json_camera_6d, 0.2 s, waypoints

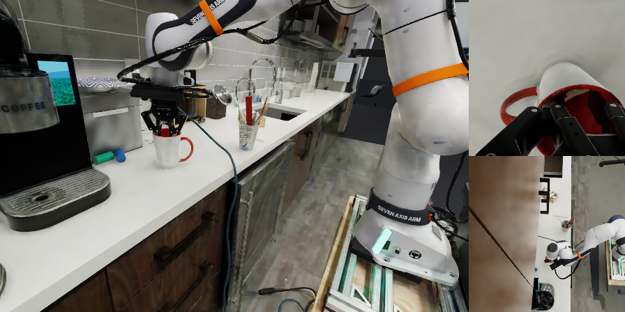R -219 -51 723, -9 92 38, -100 -8 -4, 31. Camera 554, 9 -91 -40
{"arm": {"position": [-0.219, -0.051, 0.723], "rotation": [0.007, 0.387, -0.922, -0.996, -0.076, -0.039], "gripper": 0.031}}

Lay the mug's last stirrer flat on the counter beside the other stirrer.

{"arm": {"position": [-0.218, -0.052, 0.723], "rotation": [0.003, 0.403, -0.915, -0.996, -0.080, -0.038], "gripper": 0.031}}
